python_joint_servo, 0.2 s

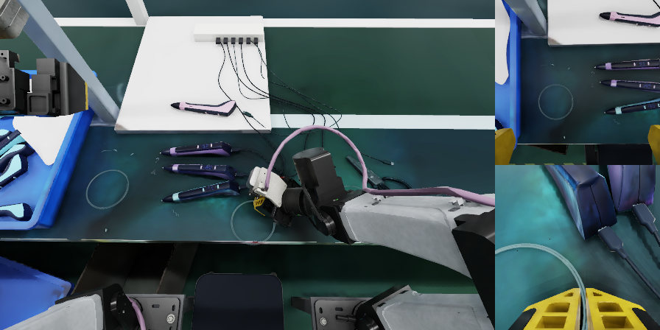R joints 25 91 24 13 -32 -35, 237 -26 13, 23 69 -69, 95 -33 -1, 4. L joints 14 77 97 -83 7 11, 274 280 312, 47 0 -88, 2 -100 1, 94. Camera 53 -3 563, 45 1 -89, 1 -100 0
right.servo_j([0.430, 1.586, 0.415, 0.234, -0.559, -0.617])
right.gripper.move(0.004)
left.servo_j([0.241, 1.343, 1.701, -1.454, 0.116, 0.193])
left.gripper.move(0.094)

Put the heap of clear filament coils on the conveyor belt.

right.servo_j([0.426, 1.558, 0.418, 0.173, -0.533, -0.620])
right.gripper.move(0.000)
